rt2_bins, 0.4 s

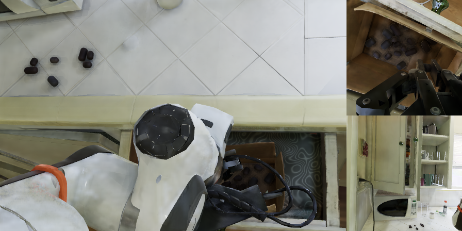R 339 -232 -65, -2 2 -100, 4 100 2, 16. Camera 174 -311 711, 38 11 -92, -35 -90 -26

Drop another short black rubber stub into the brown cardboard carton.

0 128 128 129 129 128 128 255
